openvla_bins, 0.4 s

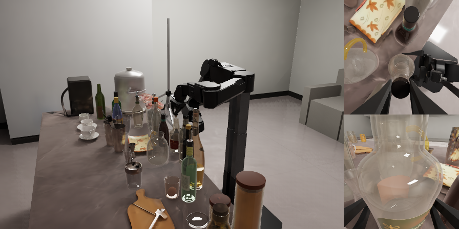R 32 158 1931, -70 34 -63, -71 -23 67, 82. L 21 -13 1865, -25 82 51, 63 -27 73, 27. Camera 887, 0 -94 -34

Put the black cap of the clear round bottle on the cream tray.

126 121 124 124 126 132 152 126 112 124 128 128 129 29
